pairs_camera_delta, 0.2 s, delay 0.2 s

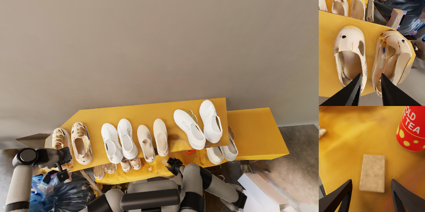R 68 429 1237, -66 -3 75, 50 -76 41, 51. L -478 272 849, -13 40 91, -88 37 -29, 26. Camera 1313, -2 -47 -88

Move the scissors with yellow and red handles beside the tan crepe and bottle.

R: position x=+21 y=-20 z=-16 rotation rx=+0.4 ry=+3.0 rz=+4.6 grip=+1 | L: position x=+0 y=+0 z=+0 rotation rx=+0.1 ry=+0.0 rz=-0.1 grip=+1
